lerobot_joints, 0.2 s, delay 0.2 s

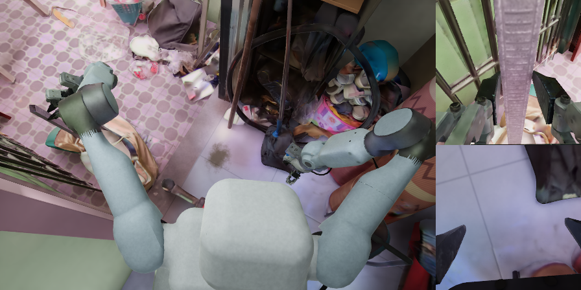R joints 49 60 -139 109 100 -20 3, 340 -272 198, 0 0 -100, 82 -57 1, 101. L joints -51 -60 158 -60 148 -33 -63, 437 734 453, -32 80 -51, 92 38 2, 32. Camera 3 53 1427, 35 2 -94, 7 -100 1
{"right_j1.pos": 49.0, "right_j2.pos": 59.6, "right_j3.pos": -138.7, "right_j4.pos": 108.7, "right_j5.pos": 99.5, "right_j6.pos": -20.5, "right_j7.pos": 3.3, "right_grip.pos": 100, "left_j1.pos": -50.9, "left_j2.pos": -60.1, "left_j3.pos": 157.7, "left_j4.pos": -60.1, "left_j5.pos": 148.2, "left_j6.pos": -32.9, "left_j7.pos": -62.8, "left_grip.pos": 31}

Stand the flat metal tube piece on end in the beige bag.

{"right_j1.pos": 49.0, "right_j2.pos": 59.6, "right_j3.pos": -138.7, "right_j4.pos": 108.7, "right_j5.pos": 99.5, "right_j6.pos": -20.5, "right_j7.pos": 3.3, "right_grip.pos": 100, "left_j1.pos": -45.0, "left_j2.pos": -57.7, "left_j3.pos": 154.9, "left_j4.pos": -59.8, "left_j5.pos": 147.5, "left_j6.pos": -35.6, "left_j7.pos": -57.0, "left_grip.pos": 0}
